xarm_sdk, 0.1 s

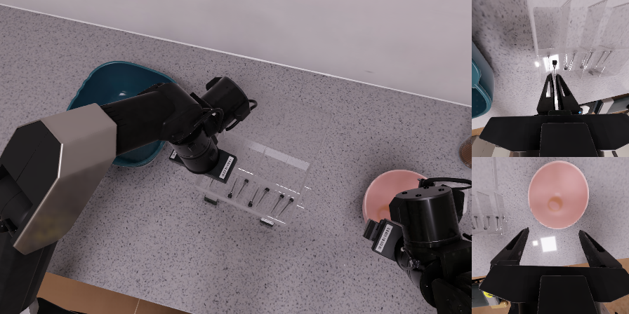R 305 -224 142, 44 -7 -90, -16 -99 0, 94. L 355 102 66, 3 -14 -99, -17 -98 13, 8. Camera 141 0 748, 35 9 -93, 25 -97 0
right.set_servo_cartesian([305.0, -223.6, 142.0, -180.0, -26.2, -9.2])
right.set_gripper_position(845)
left.set_servo_cartesian([355.4, 101.8, 66.2, 172.3, -3.2, -9.5])
left.set_gripper_position(74)

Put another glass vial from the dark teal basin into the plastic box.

right.set_servo_cartesian([304.8, -223.6, 142.1, -180.0, -26.2, -9.2])
right.set_gripper_position(848)
left.set_servo_cartesian([354.9, 98.8, 66.8, 172.1, -3.5, -9.2])
left.set_gripper_position(0)
